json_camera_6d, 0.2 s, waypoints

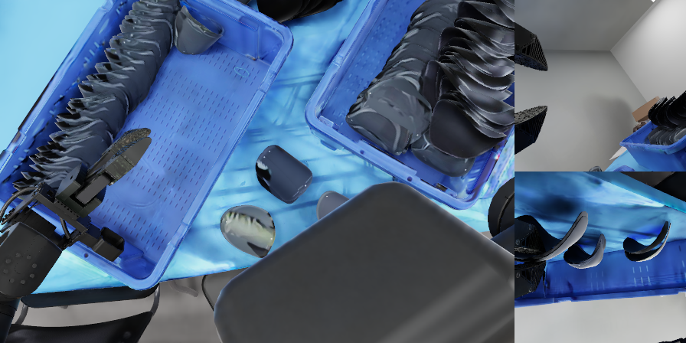R 242 125 887, -72 -60 34, -11 -38 -92, 7. L -181 -60 636, 76 -64 -6, -26 -39 89, 45. Camera 996, 0 -16 -99
{"right": {"position": [0.242, 0.125, 0.887], "rotation": [-0.682, 0.701, -0.208, -0.115, -0.384, -0.916], "gripper": 0.007}, "left": {"position": [-0.181, -0.060, 0.636], "rotation": [0.593, 0.660, 0.461, -0.257, -0.387, 0.885], "gripper": 0.045}}

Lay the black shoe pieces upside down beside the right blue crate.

{"right": {"position": [0.241, 0.121, 0.895], "rotation": [-0.677, 0.722, -0.143, -0.160, -0.335, -0.929], "gripper": 0.000}, "left": {"position": [-0.181, -0.060, 0.634], "rotation": [0.592, 0.661, 0.461, -0.259, -0.386, 0.886], "gripper": 0.046}}
